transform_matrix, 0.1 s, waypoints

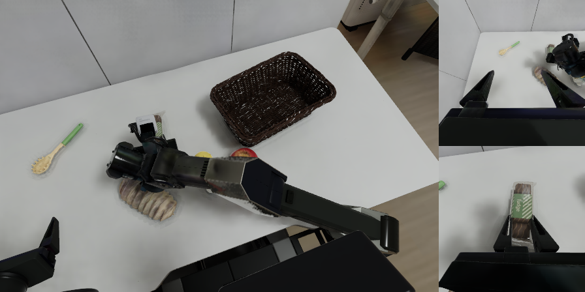R 417 79 24, 82 -7 -57, -9 -100 0, 29. L 209 310 218, 86 -2 -50, -2 -100 0, 91. Camera 41 31 677, 41 -15 -90, -34 -94 0
right matrix: 0.565 -0.090 0.820 0.417 -0.050 -0.996 -0.075 0.079 0.824 0.001 -0.567 0.024; gripper: 0.029
left matrix: 0.502 -0.020 0.865 0.209 -0.011 -1.000 -0.017 0.310 0.865 -0.001 -0.502 0.218; gripper: 0.091

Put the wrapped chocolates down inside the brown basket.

right matrix: 0.559 -0.088 0.825 0.416 -0.042 -0.996 -0.077 0.080 0.828 0.009 -0.560 0.023; gripper: 0.000
left matrix: 0.506 -0.019 0.863 0.209 -0.014 -1.000 -0.014 0.309 0.863 -0.005 -0.506 0.218; gripper: 0.092
